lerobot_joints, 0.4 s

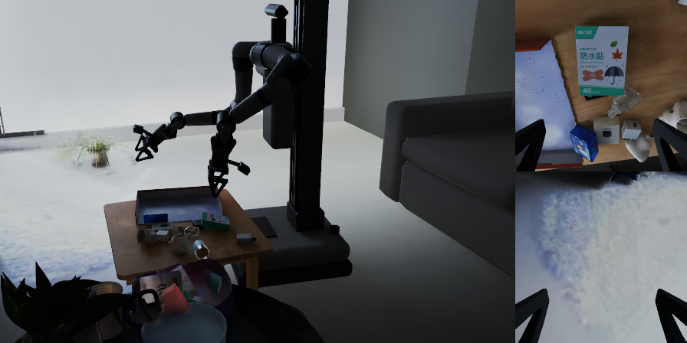R joints 5 14 0 -98 0 40 1, 600 -281 104, 76 -14 -64, 0 -98 22, 89. L joints -15 92 -41 -125 -91 -40 -21, 343 326 149, 17 -2 -98, 13 99 0, 89. Torso joints 365. Base. Camera 577 1971 820, -22 -91 -34, -97 23 0
{"right_j1.pos": 4.8, "right_j2.pos": 13.6, "right_j3.pos": 0.3, "right_j4.pos": -97.7, "right_j5.pos": -0.4, "right_j6.pos": 39.8, "right_j7.pos": 0.5, "right_grip.pos": 99, "left_j1.pos": -15.2, "left_j2.pos": 92.5, "left_j3.pos": -41.5, "left_j4.pos": -125.2, "left_j5.pos": -90.5, "left_j6.pos": -40.2, "left_j7.pos": -21.0, "left_grip.pos": 99, "t1.pos": 364.6, "forward.pos": 0.0, "left.pos": 0.0, "turn_left.pos": 0.0}

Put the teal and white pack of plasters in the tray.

{"right_j1.pos": 4.8, "right_j2.pos": 13.6, "right_j3.pos": 0.3, "right_j4.pos": -97.7, "right_j5.pos": -0.4, "right_j6.pos": 39.8, "right_j7.pos": 0.5, "right_grip.pos": 99, "left_j1.pos": -14.8, "left_j2.pos": 92.5, "left_j3.pos": -40.6, "left_j4.pos": -125.2, "left_j5.pos": -90.5, "left_j6.pos": -40.2, "left_j7.pos": -21.1, "left_grip.pos": 99, "t1.pos": 336.9, "forward.pos": -0.1, "left.pos": 0.0, "turn_left.pos": 0.0}
